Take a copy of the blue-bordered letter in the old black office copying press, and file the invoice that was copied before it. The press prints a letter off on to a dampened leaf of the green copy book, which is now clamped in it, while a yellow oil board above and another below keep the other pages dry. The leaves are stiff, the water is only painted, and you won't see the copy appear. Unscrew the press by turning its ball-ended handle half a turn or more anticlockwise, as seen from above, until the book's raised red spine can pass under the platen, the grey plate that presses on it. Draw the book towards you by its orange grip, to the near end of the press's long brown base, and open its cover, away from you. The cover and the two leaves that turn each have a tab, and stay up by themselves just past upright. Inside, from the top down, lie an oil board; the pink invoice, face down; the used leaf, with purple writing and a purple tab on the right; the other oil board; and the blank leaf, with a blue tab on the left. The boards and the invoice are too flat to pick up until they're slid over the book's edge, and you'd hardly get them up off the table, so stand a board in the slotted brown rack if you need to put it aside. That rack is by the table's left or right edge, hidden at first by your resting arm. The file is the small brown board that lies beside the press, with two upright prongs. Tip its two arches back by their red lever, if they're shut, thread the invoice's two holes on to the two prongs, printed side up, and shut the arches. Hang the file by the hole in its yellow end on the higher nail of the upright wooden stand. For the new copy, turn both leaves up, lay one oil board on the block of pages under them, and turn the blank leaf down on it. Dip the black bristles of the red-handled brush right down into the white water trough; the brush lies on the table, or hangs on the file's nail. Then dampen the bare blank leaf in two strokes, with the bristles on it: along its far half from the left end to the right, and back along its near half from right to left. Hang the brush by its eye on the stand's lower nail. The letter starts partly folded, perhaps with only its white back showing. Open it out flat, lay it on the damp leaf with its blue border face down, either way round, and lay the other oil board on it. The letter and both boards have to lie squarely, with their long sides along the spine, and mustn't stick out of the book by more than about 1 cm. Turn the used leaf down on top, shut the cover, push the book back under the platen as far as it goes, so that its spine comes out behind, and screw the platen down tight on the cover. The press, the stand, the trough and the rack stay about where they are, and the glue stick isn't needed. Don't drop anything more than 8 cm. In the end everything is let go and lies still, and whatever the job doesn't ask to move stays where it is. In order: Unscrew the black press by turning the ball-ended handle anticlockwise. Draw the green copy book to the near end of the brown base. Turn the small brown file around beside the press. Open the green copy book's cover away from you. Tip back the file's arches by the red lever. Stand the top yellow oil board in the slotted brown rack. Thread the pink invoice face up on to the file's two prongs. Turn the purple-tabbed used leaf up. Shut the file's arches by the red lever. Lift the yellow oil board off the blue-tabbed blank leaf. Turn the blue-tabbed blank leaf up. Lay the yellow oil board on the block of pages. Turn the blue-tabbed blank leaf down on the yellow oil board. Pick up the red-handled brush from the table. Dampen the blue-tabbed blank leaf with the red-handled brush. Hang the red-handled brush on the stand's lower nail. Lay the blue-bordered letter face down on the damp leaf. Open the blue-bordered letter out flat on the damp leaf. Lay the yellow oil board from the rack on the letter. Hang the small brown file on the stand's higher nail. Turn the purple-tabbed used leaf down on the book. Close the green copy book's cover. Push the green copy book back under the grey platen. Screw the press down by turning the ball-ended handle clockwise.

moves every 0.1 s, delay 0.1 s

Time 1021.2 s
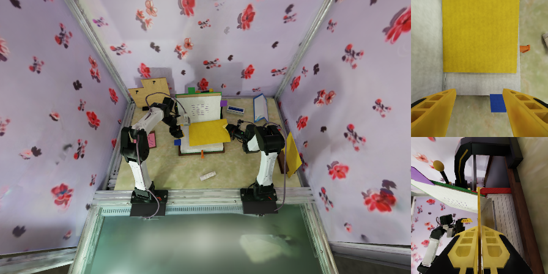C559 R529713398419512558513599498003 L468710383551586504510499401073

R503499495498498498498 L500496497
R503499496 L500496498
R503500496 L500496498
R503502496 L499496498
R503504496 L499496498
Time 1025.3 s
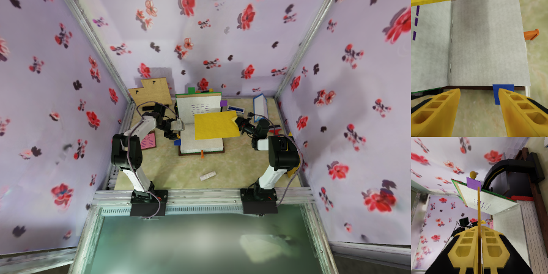C559 R541689395421504561511599507003 L460712381557580520506521402058

R508469489491498507498 L482491515521505495493
R504467490491498507498 L482490515522505495493
R502466492492498507498 L483491514521505495500
R492464493493498505498 L482491513522505496493
R483464494493498504498 L482491512523505496493
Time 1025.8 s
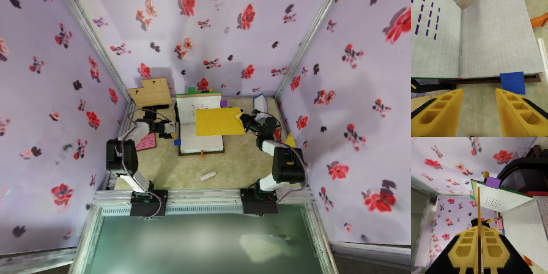C559 R544675391421500561504600505003 L453711383562571533504540408048

R479469494493498503498 L484491511522504497500
R471484493493499501498 L484492511523505497493
R467500495492500499498 L485493511523505497493
R467508496492501497498 L485494510522505497500
R481508500494503497498 L485495508525505497492
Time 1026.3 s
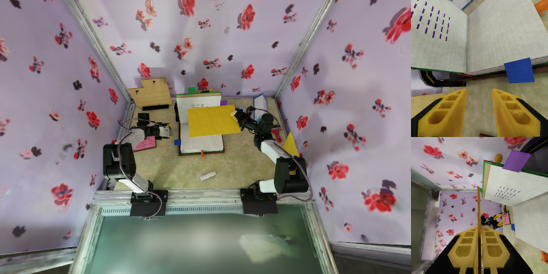C559 R532666386416500555503600504003 L448711384567560544502558418037

R496503504496505497498 L484496506528506497493
R503500506498505498498 L485500502530507498492
R503499505498504499498 L487501501532508498495
R503498505499504499498 L492503497533509499500
R503497504499503499498 L495506494534509500500
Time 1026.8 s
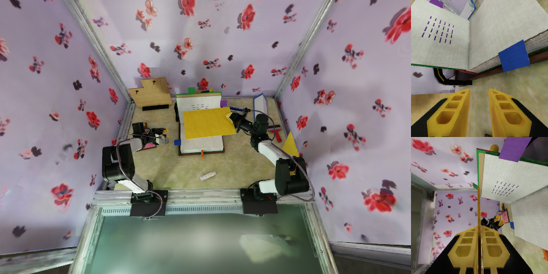C559 R528668385417504555505600500003 L443715381573543554501577436027

R503497504499503499498 L499511491532510501500
R502497503 L500512491528509501500
R502497503 L500507494526508502500
R502497503 L500502496523506502500
R502497503 L500501497519505503500
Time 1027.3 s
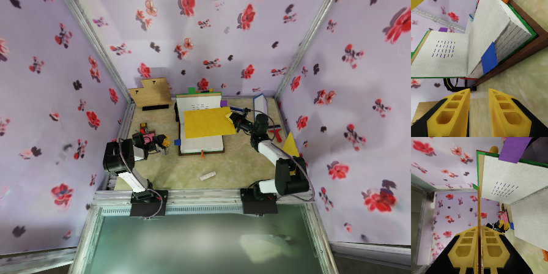C559 R528668385417504556505600500003 L445722374579526555497592460026

R502497503 L500503497516504502500
R502497503 L499504497512503502500
R502497503 L499507496510502502500
R502497503 L499507497509501502500
R502496503 L499508497508501501500
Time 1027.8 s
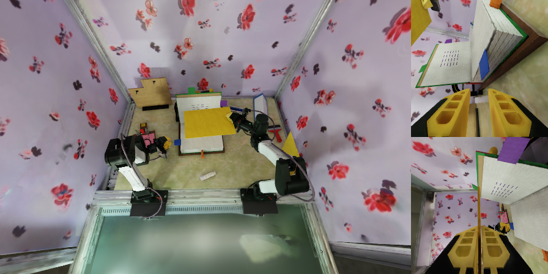C559 R528669385418505556505600500003 L446722372582519554494597475026

R502496502 L499509497506501501500
R501495502 L498506498505501501500
R500495502 L498504500504500501500
R500495501 L497505501
R500494501 L497507500
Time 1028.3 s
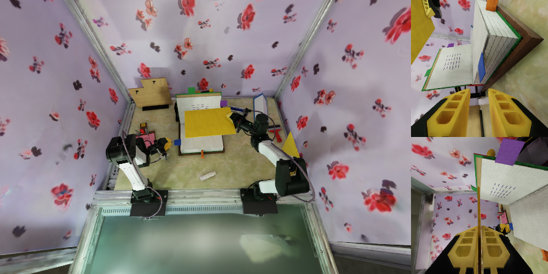C559 R529669386418506557506600498003 L447723371583516553492598482026

R500494501 L497508500
R500494501 L497509500
R500494501 L497509500
R500494501 L497509500
R499495501 L497508500
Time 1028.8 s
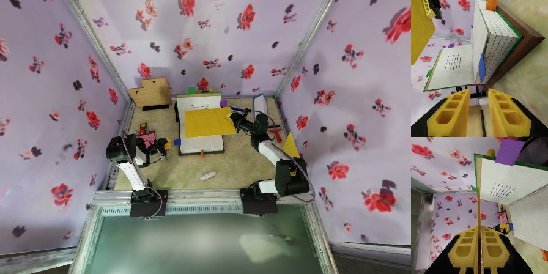C559 R529669386418506557506600498003 L447722371583516553492598484026

R500497501 L497508500
L497508500
L497508500
L497509500
L497507500
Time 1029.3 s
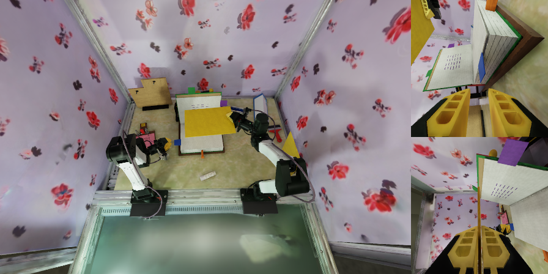C559 R529668386418505557506600499003 L447723371583516553492598483026

L497504501
L497502501
L497502501
L497502501
L497502501
L497502501
L497503501
L497502501
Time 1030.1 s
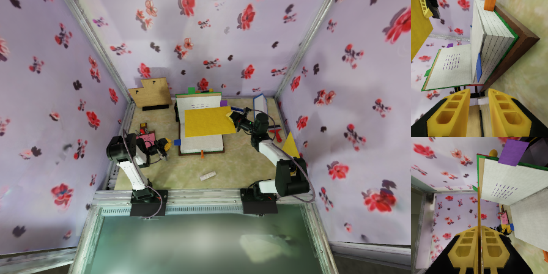C559 R529668386418505557506600499003 L447724371583516553492598482026

L498501501
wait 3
L513502503497499500500
L527503505496498499500
L536503506496497499500
L538502506496496499500
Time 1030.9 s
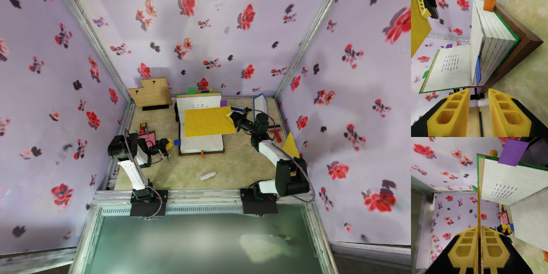C559 R529668386418505557506600499003 L451725371584517552492598481026

L520484514494492495500
L506468520491490492500
L497465521491491491500
L496461519487492489500
L496467515480493487500
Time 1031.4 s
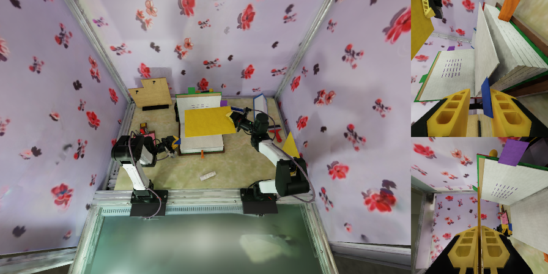C559 R529668386418505557506600499003 L459718373584515553498597475026

L496468514475493485500
L495466516474492483500
L495468517472493483500
L496469518471493482500
L496469520472494483500
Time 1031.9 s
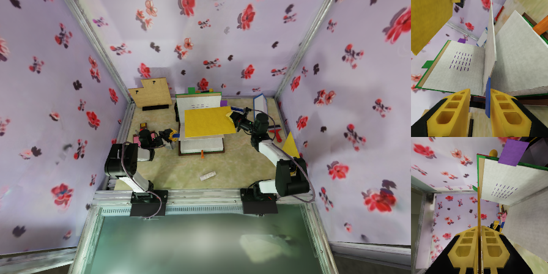C559 R529668386418505557506600499003 L458706377583514554516587453026

L497469521473494482500
L497471522472494482500
L498473523472494482500
L498475526473494482500
L498478528473495483500
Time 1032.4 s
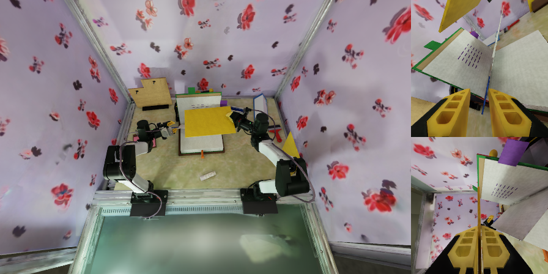C559 R529668386418505557506600499003 L457697386582515556535565432026

L497486531472495483500
L497493532470495482500
L497495532470494482500
L497494532471494482500
L497492533473494483500
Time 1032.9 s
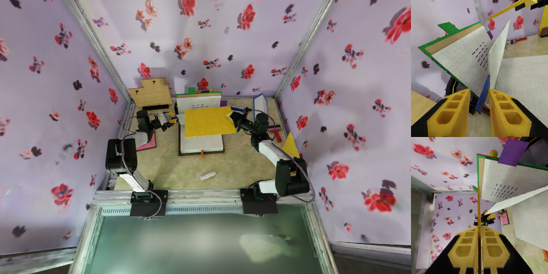C559 R529668386418505557506600499003 L457692398581515556549534420026

L497493534474494483500
L497497534474494483500
L497499533474494482500
R495514503 L498499523480496487500
R491528506500500498498 L499497513487497491500
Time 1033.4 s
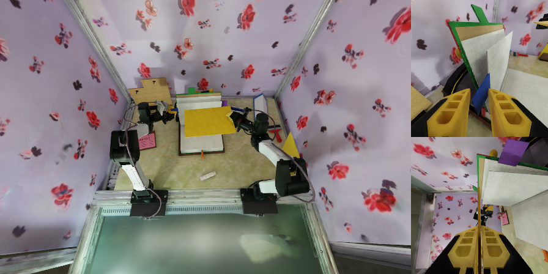C559 R529668386418505558506600500003 L456692410580517557558500419026

R490537507499500497498 L500494506493499495500
R489545504499500496498 L500495503498500498500
R491549501500501496498 L500498501501500500500
R492546501500501496498 L500499501503500501500
R488545502501501496498
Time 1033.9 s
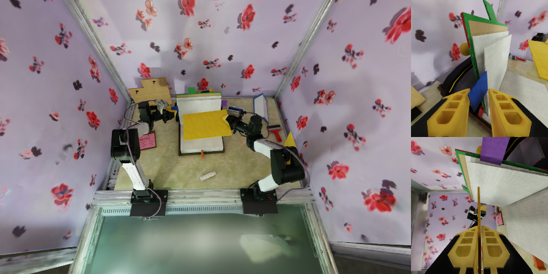C559 R524681389418508556509600499003 L455692412580517557559492420026

R485539503502501496498
R485537503502502496498
R491528500501502497498
R495523501501503498498
R496522501501503498498
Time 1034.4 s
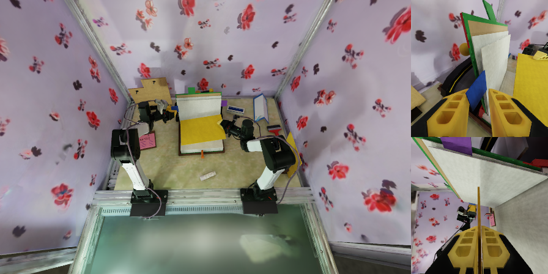C559 R518694392417511555513599500003 L455692411580517557559493420026

R495524500
R495523500
R497519499
R498516499
R498514499500502498498
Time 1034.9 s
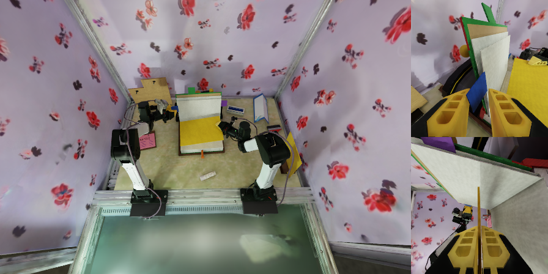C559 R516700393418512556514599500003 L455692412580516557559494419026

R497514499
R497514499
R497514500
R499510500
R499506499
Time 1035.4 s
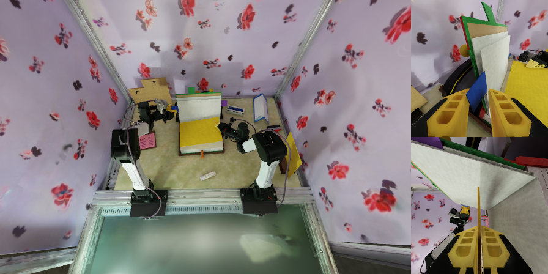C559 R515703393419513557516599500003 L455692412580516557559494419026

R500504499
R500504499
R500504499
R500505499
R500505498
R500505499
R500505499
R500505498
R500505498
R500505499
R500505498
R500505498
R500505498
R500505499
R500505499
R500505498
R500505498
R499505498
R499506498
R499505498
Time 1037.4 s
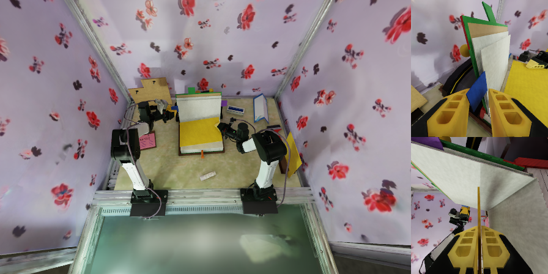C559 R515703394419512558516599501003 L455692412580516558559494420026

R500505498
R500505498
R500506498
R500506498
R500505498
R503513499
R505520500499499500498
R505526499
R503527496498498500498
R504521496
R503519495
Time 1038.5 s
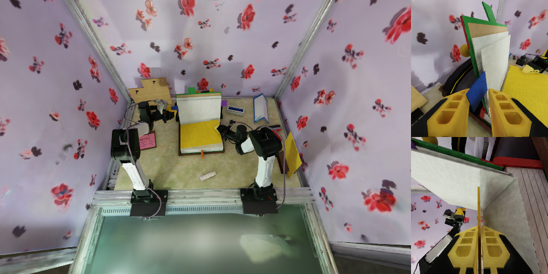C559 R515711394419514558516599499003 L455692412580516558559494420026

R502513494
R501508494
R498499498501499495514
R494491502502500490507
R495492502501500486510
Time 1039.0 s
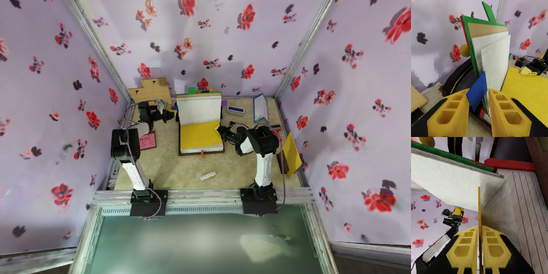C559 R516714395420514558517598501008 L455692412580516558559494420026

R498492501501500484500
R501501498499501483511
R504510496496501482508
R518515491493500486500
R531515487492499491500
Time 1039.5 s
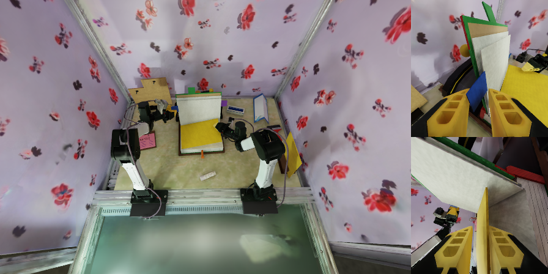C559 R514710396422523558533594506022 L455692412580516558559494420026

R537509487492499495500
R539505487493499497500
R531494489496496499500
R526484492499494500500
R516488491498494500500
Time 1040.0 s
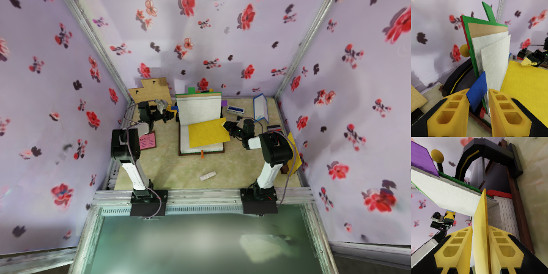C559 R529709398427529562539592503022 L455692412580516558559494420026

R505492491498494500500
R496499489497494500500
R495504488496495500500
R495505488496496500500
R495508487496497500500
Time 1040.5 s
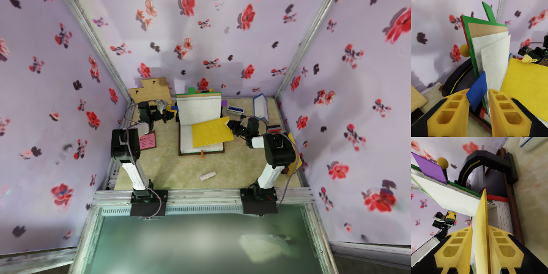C559 R532707398426529561540592504022 L455692412580516558559494420026

R494510487496497500500
R495510487496497500500
R496510487496498500500
R498510488496498500500
R498510488496498500500
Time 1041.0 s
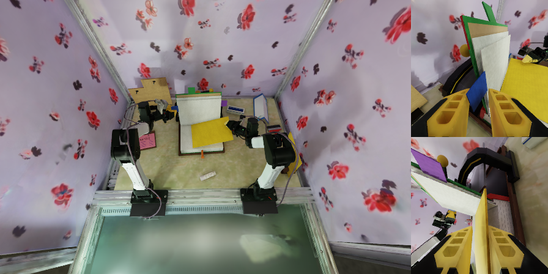C559 R532707398426529561540592505022 L455692412580516558559494420026

R498509489496498500500
R498509489496498500500
R498509489496498500500
R498509489496498500500
R498509489496498500500
R498508489496498500500
R498505492497498500500
R498502495
R498501496
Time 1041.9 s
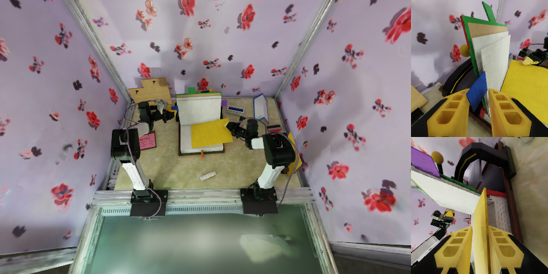C559 R532709396426531560540592503022 L455692412580516558559494420026

R498501496
R498501496
R498501496
R498501496
R498501496
R499501496
R499500497
R500499498
R500498499
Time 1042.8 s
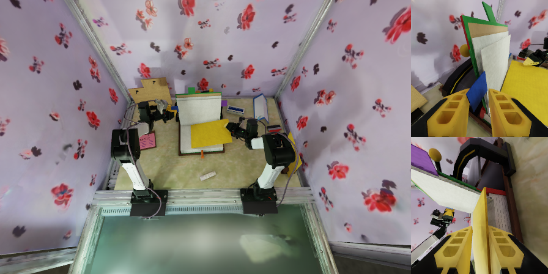C559 R531710395425531558540592502022 L455692412580516558559494420026

R500498499
R500498499
R500498499
R502505498498500507500
R505513497494500514500
R505517498495500517507
R505518501496501518507
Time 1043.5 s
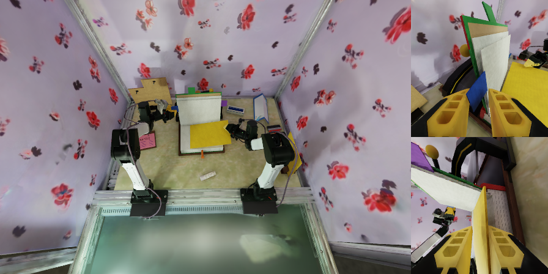C559 R531713393422529556534594498023 L455692412580516558559494420026

R504509504500502516506
R503502506503502514500
R504497509506501512500
R505497511506501509500
R506498512506502507500
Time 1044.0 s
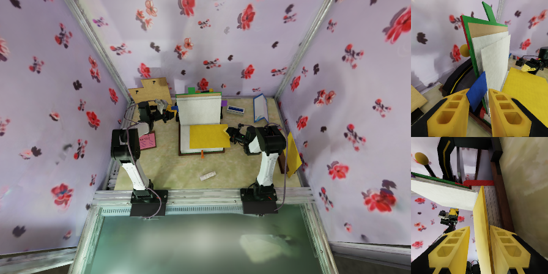C559 R531721393419520555520598493030 L455692412580516558559494420026

R505497514507502506500
R508498514506502504500
R511499511505501501500
R513496509504502500500
R513495509504501500500
